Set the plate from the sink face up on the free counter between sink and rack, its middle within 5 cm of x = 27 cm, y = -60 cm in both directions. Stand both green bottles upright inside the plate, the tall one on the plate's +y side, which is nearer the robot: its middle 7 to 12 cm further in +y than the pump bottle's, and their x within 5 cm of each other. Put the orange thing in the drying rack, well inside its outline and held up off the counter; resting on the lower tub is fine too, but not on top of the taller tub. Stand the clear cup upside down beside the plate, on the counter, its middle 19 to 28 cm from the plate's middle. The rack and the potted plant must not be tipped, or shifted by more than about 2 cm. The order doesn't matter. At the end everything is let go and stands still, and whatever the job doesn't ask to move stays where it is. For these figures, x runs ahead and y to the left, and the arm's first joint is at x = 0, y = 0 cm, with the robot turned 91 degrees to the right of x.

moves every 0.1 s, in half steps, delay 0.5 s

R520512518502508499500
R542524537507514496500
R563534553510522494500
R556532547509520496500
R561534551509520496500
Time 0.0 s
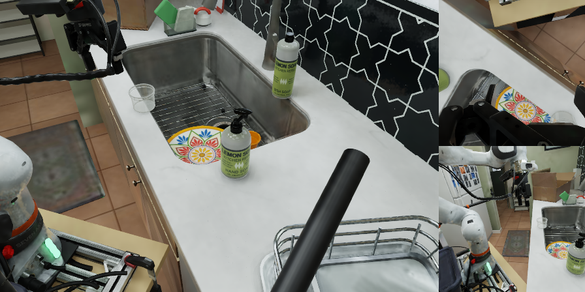C542 R439606422516597482417523551088e364547333

R564530555510522494500
R571530561512526495500
R559520552509522496500
R564522555509522496500
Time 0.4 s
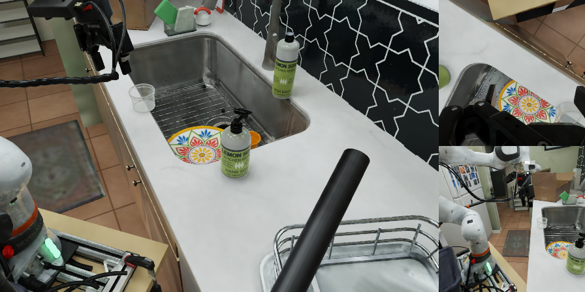C542 R443609426516597484421523557088e365545337

R567522560510522494500
R574526566512526493500
R562522555509520496500
R564524555509522496500
